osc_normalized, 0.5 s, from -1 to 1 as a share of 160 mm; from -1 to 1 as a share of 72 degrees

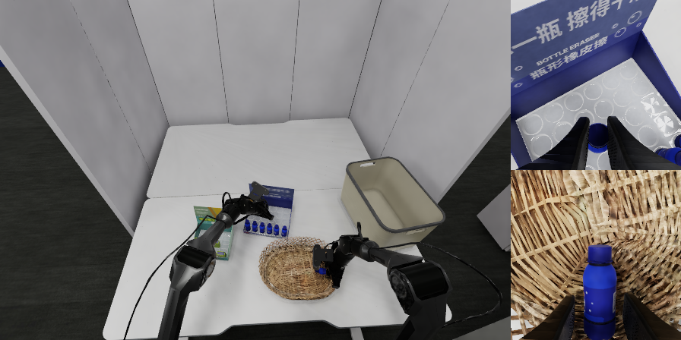R 285 -220 43, 3 15 -99, 97 -25 -1, 37. L 543 0 113, 48 -46 -74, -70 -71 -1, 15. Camera -90 43 994, 70 -1 -72, -5 -100 -3

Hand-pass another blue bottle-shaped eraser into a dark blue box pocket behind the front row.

[0.001, 0.002, -0.016, 0.000, 0.000, 0.000, 0.23, -0.002, -0.003, -0.112, 0.000, 0.000, 0.000, 1.00]
